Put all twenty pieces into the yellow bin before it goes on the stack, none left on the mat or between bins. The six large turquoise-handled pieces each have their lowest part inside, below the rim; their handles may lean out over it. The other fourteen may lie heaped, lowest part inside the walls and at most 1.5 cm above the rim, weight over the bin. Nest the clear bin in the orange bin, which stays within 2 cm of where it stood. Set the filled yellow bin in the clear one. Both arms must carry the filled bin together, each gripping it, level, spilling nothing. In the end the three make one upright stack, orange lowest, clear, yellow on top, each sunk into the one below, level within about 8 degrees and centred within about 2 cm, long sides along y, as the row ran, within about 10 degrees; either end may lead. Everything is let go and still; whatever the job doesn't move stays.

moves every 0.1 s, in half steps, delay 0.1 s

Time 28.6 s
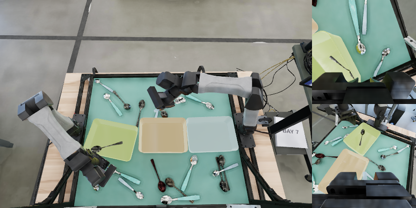C565 R495713339440578481462493592011 L416737278502600502441503419037

R430532481499534501490 L472514433499538504500
R430532481497534503490 L475518430496534502500
R429532480496534504490 L475522433496524502500
R429532480495534506490 L474524434497514500500
R429534480492534506490 L483512451496506499500
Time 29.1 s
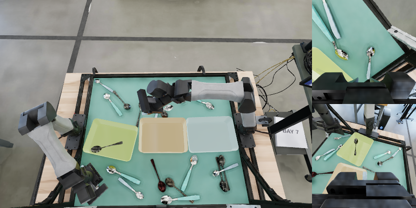C565 R481711333431572492479491597011 L410744268498600504425502434037

R429536480490534507490 L492500468
R426536480489532509490 L499490477494498497500
R427536478489532509490 L502490477494498497500
R426536477486530509490 L504490479494500497500
R426538477485530510490 L502490480494500497500
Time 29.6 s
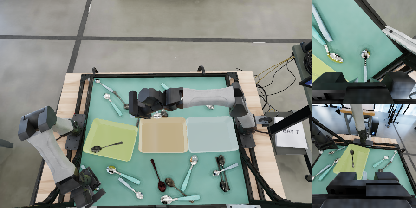C565 R466709328422563501497495600011 L409745266498600504425501434037

R426538477482528510490 L501492484
R427540475482528510490 L498496490
R426542474482526510490 L500498494
R424544473481524512490
R424552473481522512490
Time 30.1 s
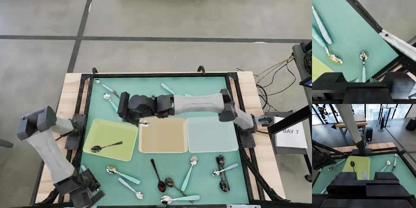C565 R452707322415552507512506599011 L409744264499600502425501434037

R427558473479522511490
R431576477480520509490
R437588476479518508490
R447606480480516506490
R458618483480516506490
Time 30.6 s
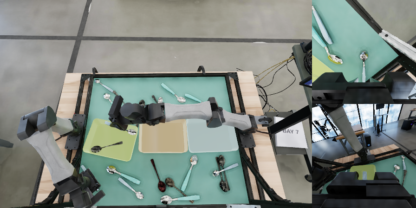C565 R438710318409540511521520596011 L409744263499600502425501434037

R473630488482512502490
R487654490484510493490
R497656492490508485490
R498644493492506482490
R501636493495504479490
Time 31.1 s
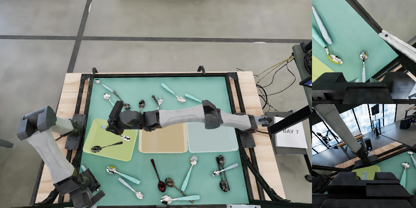C565 R433721317407535513524530592011 L409744263499600502425501434037

R501618493495504482490
R500604494498502484490
R498588493500502486490
R497578492500502489490
R497576492500502489490
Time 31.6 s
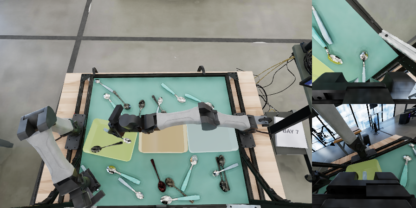C565 R433730316409540513527530592011 L409744263499600502425501434037

R498580493500500489490
R500584494500500486490
R501586496500500486490
R501580496500500489490
R503572494500500489490
